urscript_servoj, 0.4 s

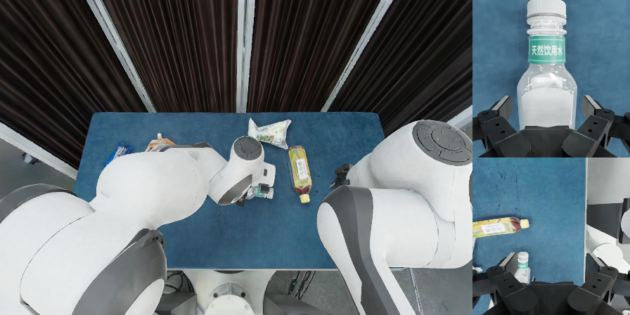R joints 0 -40 0 -152 1 112 46, 333 -245 321, -1 1 -100, -100 2 1, 85. L joints -16 26 -15 -129 14 153 11, 455 -33 35, -1 0 -100, -99 13 1, 85. Camera 189 -9 913, 40 0 -92, 3 -100 1
servoj([0.0017, -0.6966, -0.0012, -2.6575, 0.0145, 1.9514, 0.8053]) # right
rq_move(0) # right
servoj([-0.2843, 0.4565, -0.2550, -2.2480, 0.2486, 2.6758, 0.1893]) # left
rq_move(0) # left

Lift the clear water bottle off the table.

servoj([-0.2864, 0.4673, -0.2517, -2.2425, 0.2549, 2.6800, 0.1906]) # left
rq_move(160) # left
